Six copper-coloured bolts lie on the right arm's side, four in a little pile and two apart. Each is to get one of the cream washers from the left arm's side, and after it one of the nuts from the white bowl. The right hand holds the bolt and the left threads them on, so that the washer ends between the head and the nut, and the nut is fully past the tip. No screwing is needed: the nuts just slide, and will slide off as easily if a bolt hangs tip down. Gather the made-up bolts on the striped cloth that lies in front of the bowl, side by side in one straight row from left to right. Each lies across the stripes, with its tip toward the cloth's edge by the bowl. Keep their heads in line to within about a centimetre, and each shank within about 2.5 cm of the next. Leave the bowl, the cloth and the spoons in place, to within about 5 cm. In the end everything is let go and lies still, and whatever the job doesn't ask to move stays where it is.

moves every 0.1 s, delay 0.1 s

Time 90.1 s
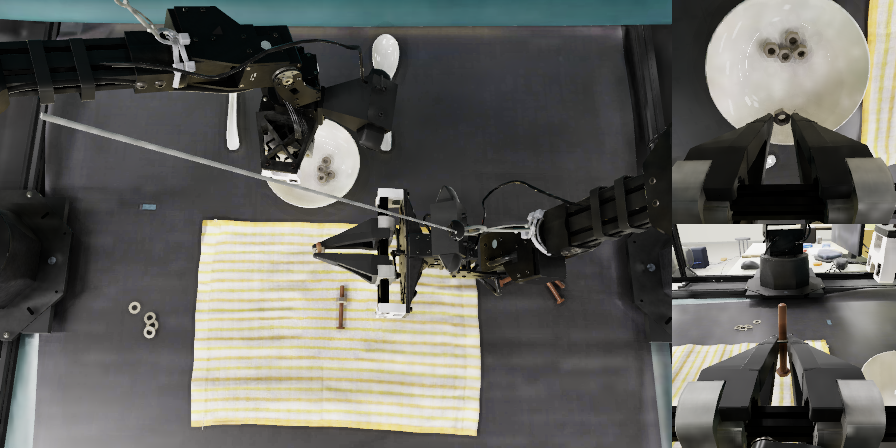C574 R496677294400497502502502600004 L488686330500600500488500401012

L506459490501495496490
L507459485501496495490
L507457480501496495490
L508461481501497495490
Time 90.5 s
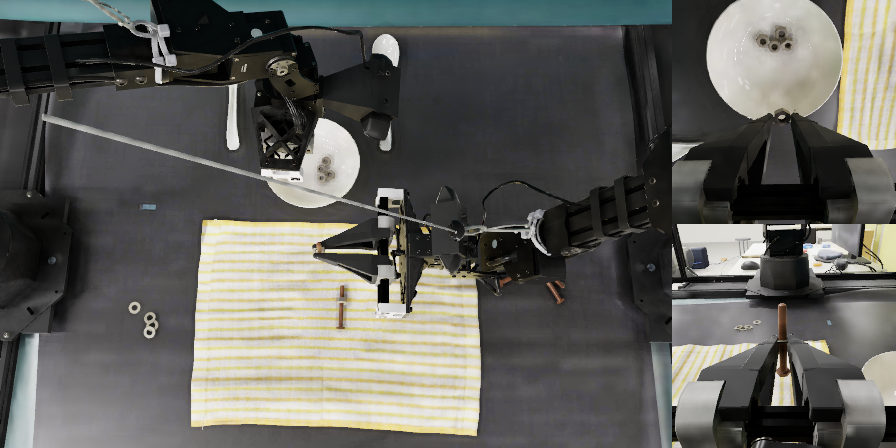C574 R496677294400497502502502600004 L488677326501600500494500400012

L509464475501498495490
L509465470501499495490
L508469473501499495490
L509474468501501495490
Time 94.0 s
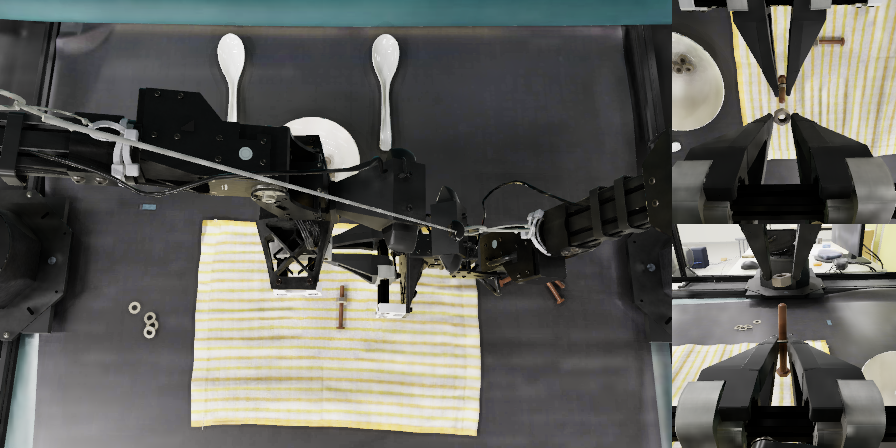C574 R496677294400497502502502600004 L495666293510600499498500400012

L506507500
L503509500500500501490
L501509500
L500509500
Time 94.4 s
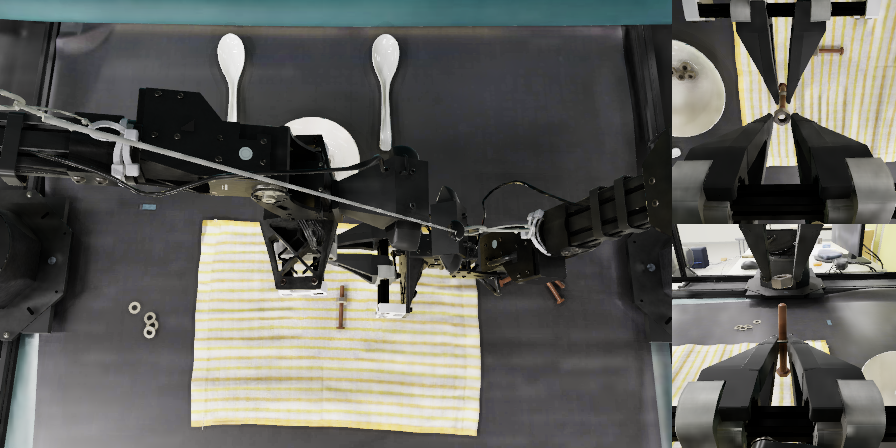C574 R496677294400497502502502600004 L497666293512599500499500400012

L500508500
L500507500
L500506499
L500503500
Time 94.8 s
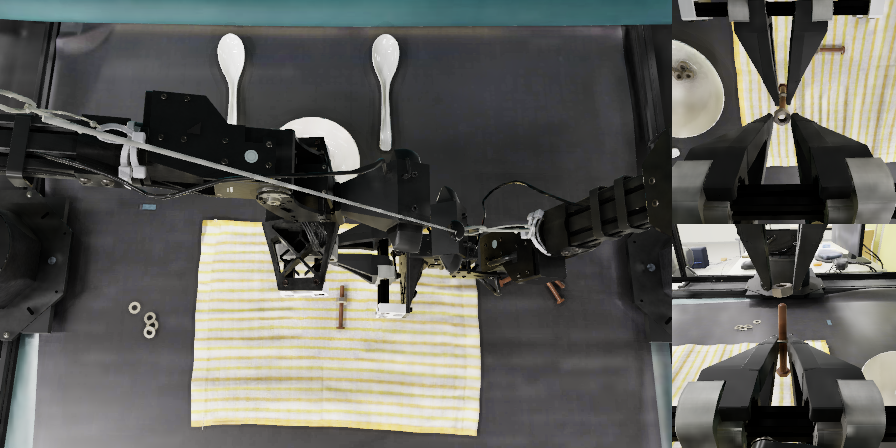C574 R496677294400497502502502600004 L497668293511599500499500400012

L500502500
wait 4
L500502500
L500504500
L501506501500500501490
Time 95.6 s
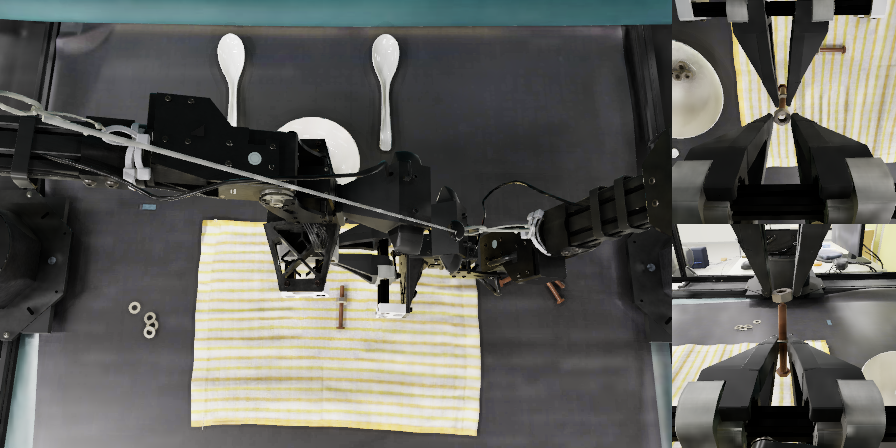C574 R496677294400497502502502600004 L497668293511599500499500400012

L500509500
L499509500500500503490
L499508500
L500508500500500502490
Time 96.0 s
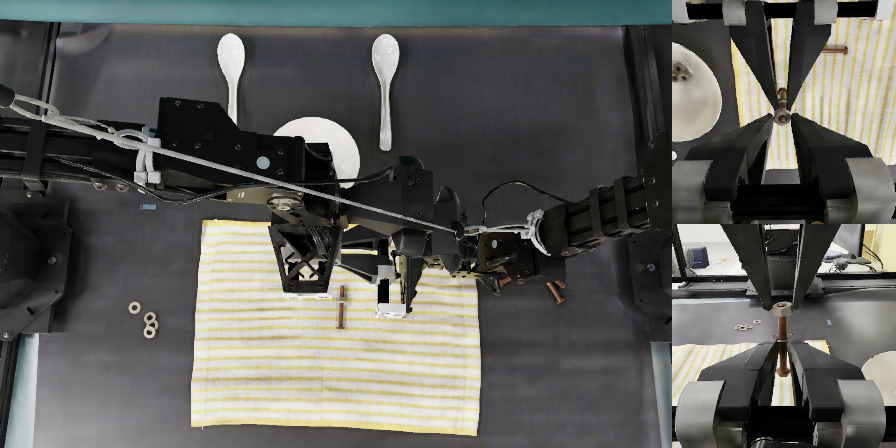C574 R496677294400497502502502600004 L497671293508600500499500400012

L500505500
L499504501
hold
hold
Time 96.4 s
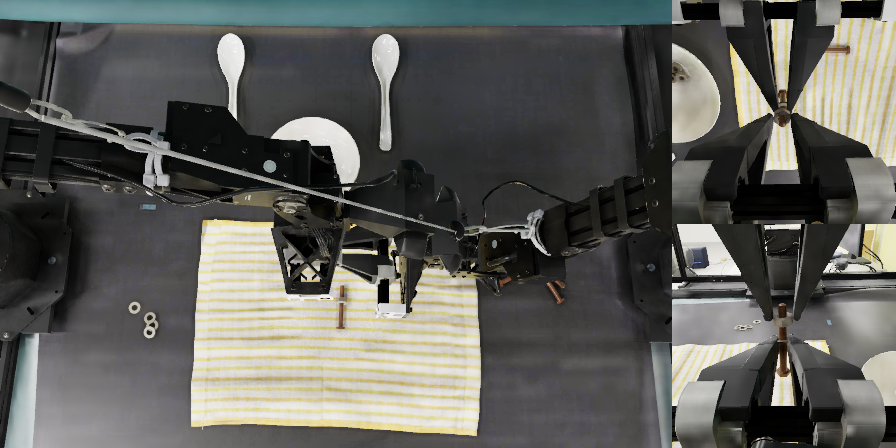C574 R496677294400497502502502600004 L497672293507600500499500400012

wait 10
L500500500500500500514
L500500500500500500513
L500500500500500500511
hold
hold
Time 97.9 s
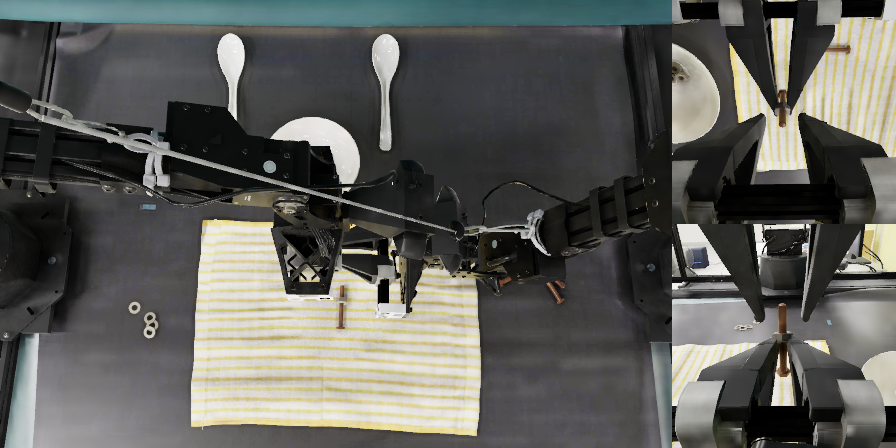C574 R496677294400497502502502600004 L497673293507600500499500400024

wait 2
L501485500500500499500
L502470500500500497500
L504469500500500496500
R504500498496500496497 L494475498500500497500
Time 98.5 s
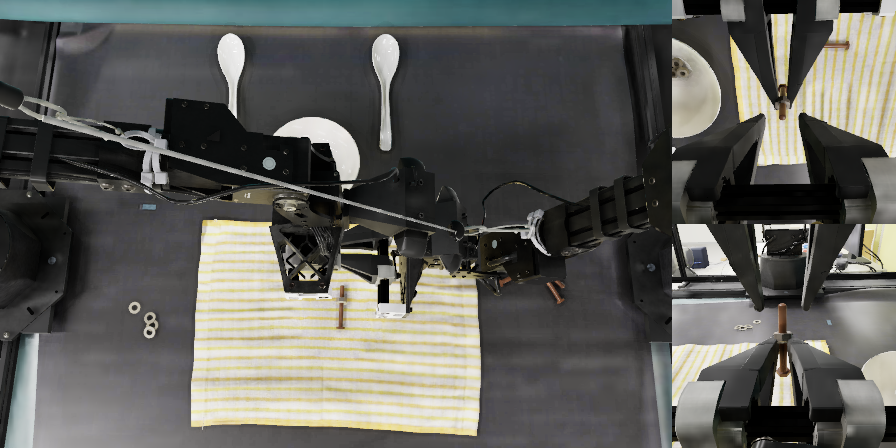C574 R496677294400497502502502600004 L497669293507600500499500400024

R507501497492500492497 L483484496500501499500
R510499494487499488497 L477490495
R511497492484499486497 L475496495500502500500
R511498489483500485497 L476498495
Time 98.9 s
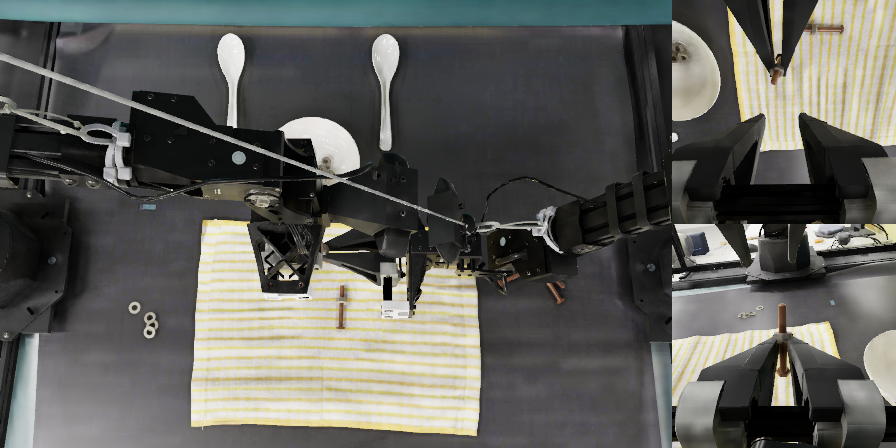C574 R498679293400508502503513599004 L491666292506600500498500400024

R511498489484500485497 L476500495500502500500
R510500488484501484497 L476500494
R510500489484502484497 L475502494500502500500
R510502489484502483497 L476503494
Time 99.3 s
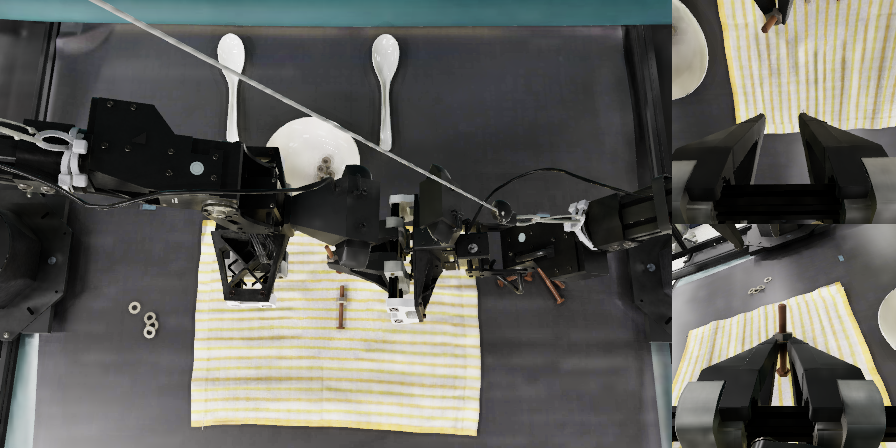C574 R502680290405530499510534593004 L481667290505600500495500400024

R508501488485503484497 L476503495500502500500
R506501487486504484497 L476504495
R503497487486504485497 L476505495500502500500
R503499487486505484497 L476506495
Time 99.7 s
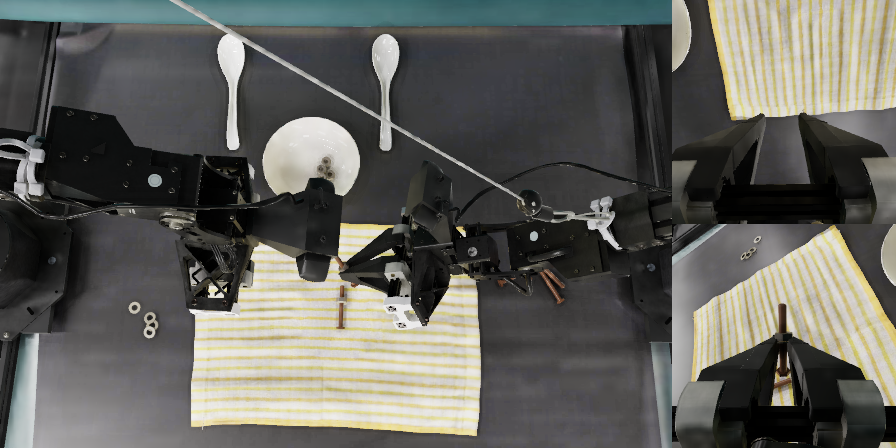C574 R505682287412548497523547585004 L474669289504600500493500400024

R502499489487506484497 L476506495500502500500
R501499489488507485497 L477507495500503500500
R501500488488507485497 L477508495
R501500489489508485497 L477508495499502501500
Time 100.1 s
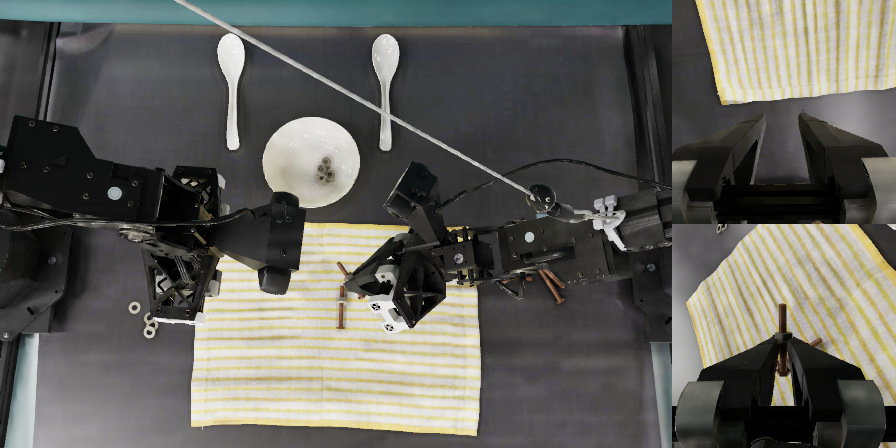C574 R507685284424565496542554573004 L465672287504600500491500400024

R500501489490508484497 L477509495500503501500
R499502490490510484497 L477510495500503501500
R500506490490511483497 L477511494500503501500
R500509491491511483497 L477512495500503501500
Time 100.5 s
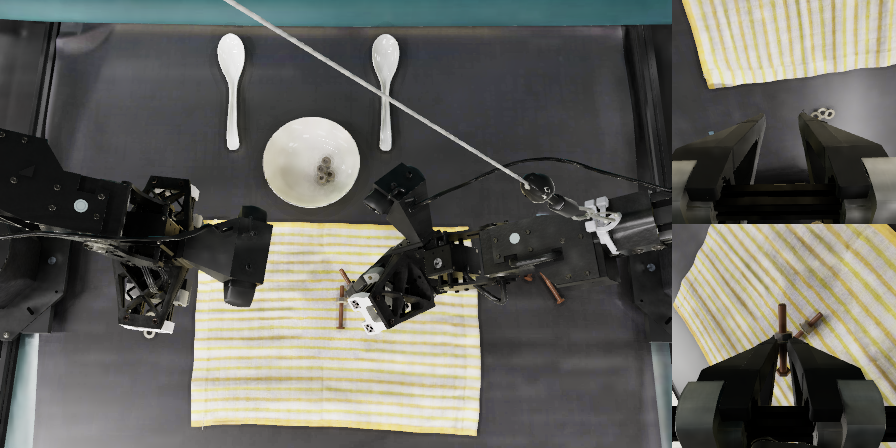C574 R508686281440580495564552557004 L456675286503600500487500401024

R500510492492511483497 L478512495500503501500
R499509493493512483497 L478513495500504501500
R499510493494513483497 L478514495500504501500
R499511493495514483497 L478515496500504501500
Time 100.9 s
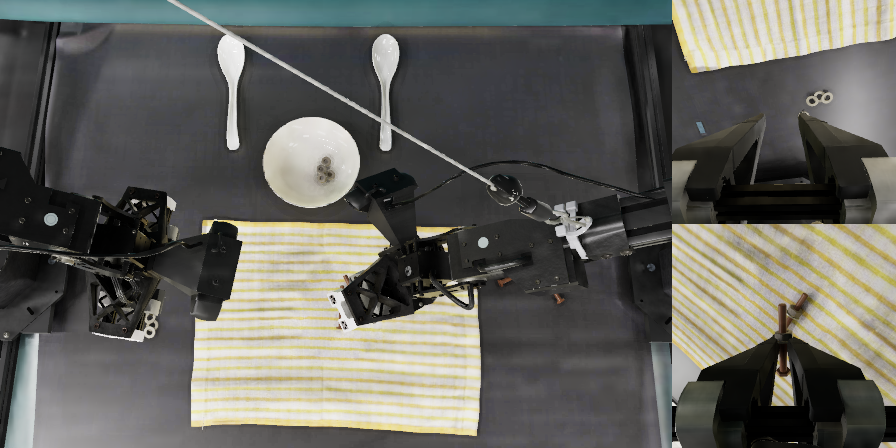C574 R508690280455589495580543542004 L449679284503600500484500401024

R500511494496514483497 L479516496500504501500
R500510495497513483497 L480517496500504501500
R500510496498514483497 L480517496500504501500
R499509497498515484497 L481519496500504502500
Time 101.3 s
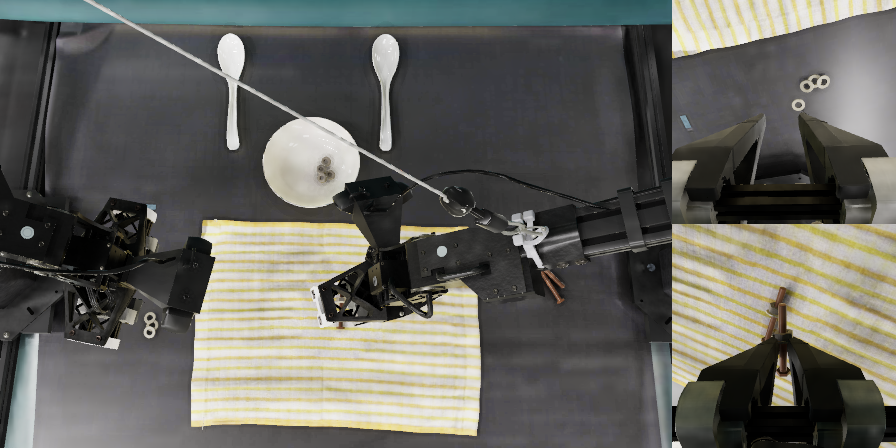C574 R509694279473596497594527523004 L442684283503600500479500402024

R500510496499515484497 L482520496500504502500
R500505497500509490497 L488515497500503502500
R500504497500507492497 L490514498
R500504497500507492497 L491515498500502501500
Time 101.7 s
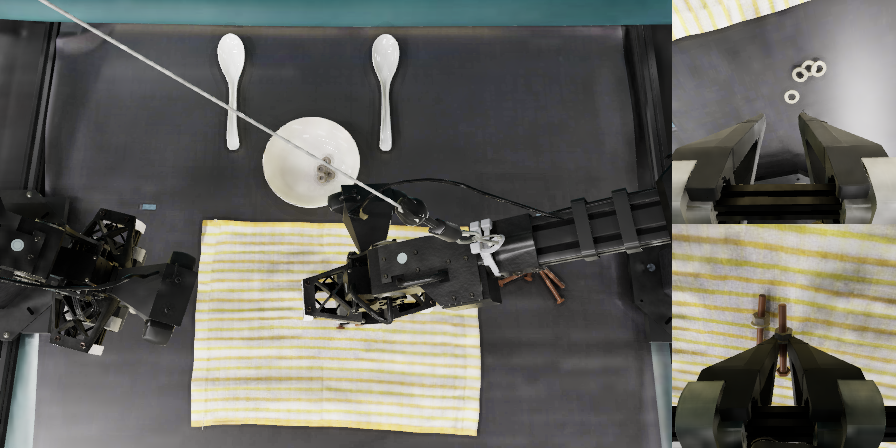C574 R509697279489599498599511506004 L437689282502600500475500403024

R500505497501507492497 L491515498
R499502497501504495497 L494510499
R499501498501503497497 L495510499500501502500
R499501497500502498497 L496511500
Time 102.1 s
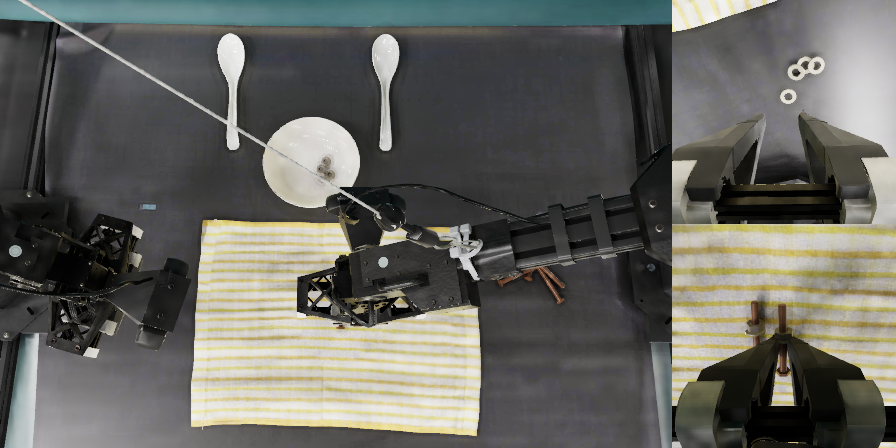C574 R509699279497600499600503498004 L435692281503600499473500404024

R499501497500501498497 L495512500501501503500
R499500498500501498497 L495512499
R499500498501502498497 L495513499
R500501498501502498497 L496512500
